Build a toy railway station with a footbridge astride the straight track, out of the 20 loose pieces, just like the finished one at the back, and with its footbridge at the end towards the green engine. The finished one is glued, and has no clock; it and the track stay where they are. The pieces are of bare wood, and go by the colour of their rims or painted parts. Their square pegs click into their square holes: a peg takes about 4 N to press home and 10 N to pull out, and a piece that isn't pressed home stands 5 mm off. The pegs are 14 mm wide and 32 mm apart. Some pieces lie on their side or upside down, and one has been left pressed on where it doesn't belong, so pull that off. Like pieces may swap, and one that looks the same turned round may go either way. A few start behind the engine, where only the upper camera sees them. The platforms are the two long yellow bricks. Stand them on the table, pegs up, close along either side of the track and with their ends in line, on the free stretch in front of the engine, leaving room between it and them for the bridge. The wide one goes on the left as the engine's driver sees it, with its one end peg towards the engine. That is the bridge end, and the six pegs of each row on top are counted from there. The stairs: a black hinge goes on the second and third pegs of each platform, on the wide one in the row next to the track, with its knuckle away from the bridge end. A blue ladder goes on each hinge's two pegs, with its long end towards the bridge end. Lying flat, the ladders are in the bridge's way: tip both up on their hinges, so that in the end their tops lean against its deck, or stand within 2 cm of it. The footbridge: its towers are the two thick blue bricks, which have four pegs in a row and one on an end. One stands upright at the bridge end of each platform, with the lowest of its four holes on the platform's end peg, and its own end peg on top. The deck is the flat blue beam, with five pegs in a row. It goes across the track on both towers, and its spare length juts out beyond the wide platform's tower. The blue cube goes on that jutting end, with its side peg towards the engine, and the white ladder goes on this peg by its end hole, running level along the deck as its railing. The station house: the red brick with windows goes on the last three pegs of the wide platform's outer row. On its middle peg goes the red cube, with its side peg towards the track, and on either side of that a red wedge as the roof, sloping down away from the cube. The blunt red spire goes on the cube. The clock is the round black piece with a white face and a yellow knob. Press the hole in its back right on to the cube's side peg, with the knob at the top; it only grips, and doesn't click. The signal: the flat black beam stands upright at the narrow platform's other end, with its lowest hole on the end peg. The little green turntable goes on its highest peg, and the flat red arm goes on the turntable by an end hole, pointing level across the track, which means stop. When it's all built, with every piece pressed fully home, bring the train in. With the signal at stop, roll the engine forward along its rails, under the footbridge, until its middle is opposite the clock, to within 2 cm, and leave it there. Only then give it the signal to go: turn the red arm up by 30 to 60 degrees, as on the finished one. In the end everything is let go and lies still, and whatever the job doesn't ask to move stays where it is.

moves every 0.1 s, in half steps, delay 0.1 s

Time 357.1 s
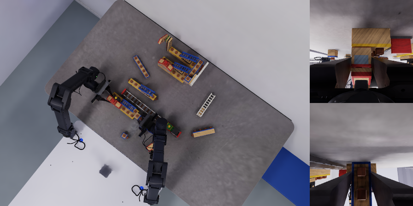C583 R472876275433551554436497423032 L435870302568552449559502581032

R472476516510488500490 L502506489498504501490
R475476510510492503490 L502506489
R474476509512496503490 L503504488
R474476509515496507490 L503504488
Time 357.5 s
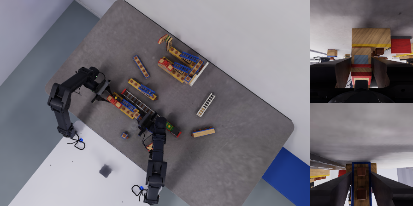C583 R471876276433551554436498423032 L435870302569552449558503581032

R476476508515494507490 L503504488
R476476508515490507490 L502504489
R477476509512486506490 L502504489
R480482507508490504490 L501506492
